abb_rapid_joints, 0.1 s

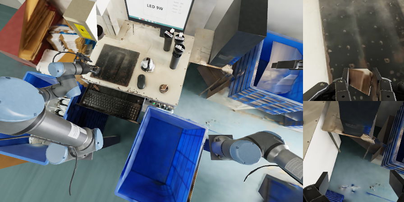R joints -73 -53 -113 -77 82 15, 366 -543 421, 48 -1 -88, -2 -100 1, 87. L joints -71 -107 -134 -4 65 41, 560 412 56, 50 -27 -82, -48 -88 0, 37. Camera 102 0 868, 24 0 -97, 0 -100 0
T_ROB_R: MoveAbsJ [-73.4,-52.8,-112.6,-77.2,81.6,14.7], vmax, fine, tool0;
T_ROB_R: g_MoveTo 87.3;
T_ROB_L: MoveAbsJ [-70.8,-107.1,-133.7,-3.9,64.9,41.3], vmax, fine, tool0;
T_ROB_L: g_MoveTo 37.2;

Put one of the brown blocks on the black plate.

T_ROB_L: MoveAbsJ [-73.0,-108.2,-132.7,-2.8,66.0,38.8], vmax, fine, tool0;
T_ROB_L: g_MoveTo 0.0;
